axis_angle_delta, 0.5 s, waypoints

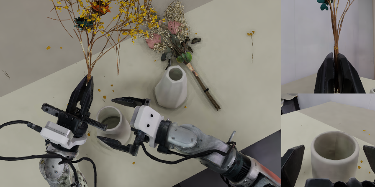R 332 19 122, 69 70 -19, 71 -70 -1, 80. L 376 28 257, 55 -68 49, -78 -63 -1, 4. Camera 147 41 841, 27 -14 -95, -46 -89 0

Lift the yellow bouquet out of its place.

right position: -1.8 -1.2 1.6; rotation: 0.22 -0.80 0.56 1.8; gripper: 8.2
left position: -0.2 -0.4 0.5; rotation: -0.11 -0.87 -0.48 1.2; gripper: 0.0
